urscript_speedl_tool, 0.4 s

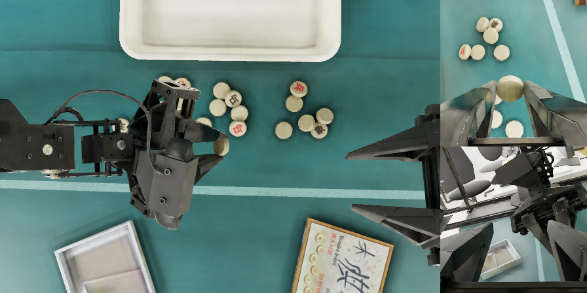R 136 604 -1, -100 -5 2, 0 25 97, 45. L -9 751 40, 77 64 4, -21 31 -93, 22. Camera 863, -1 100 5, 100 1 0

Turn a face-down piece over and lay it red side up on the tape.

speedl(in_tool([-0.209, 0.036, 0.123, -0.02, -0.07, 0.71]), a=5) # right
rq_move(67) # right
speedl(in_tool([0.072, 0.064, -0.022, 0.42, 0.86, 0.60]), a=5) # left
rq_move(211) # left
